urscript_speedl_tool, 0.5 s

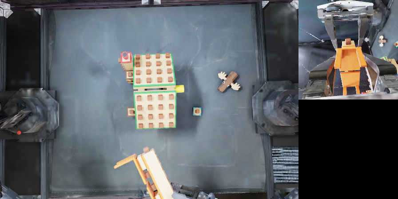R 57 527 -182, -90 0 43, -1 100 -2, 57. L 6 527 -209, 89 1 45, -1 100 -2, 51. Camera 856, -1 100 7, 100 1 0

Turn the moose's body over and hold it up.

speedl(in_tool([0.000, 0.001, 0.030, 0.00, 0.00, 0.00]), a=5) # right
rq_move(29) # right
speedl(in_tool([0.000, 0.000, 0.000, 0.00, 0.00, 0.00]), a=5) # left
rq_move(214) # left
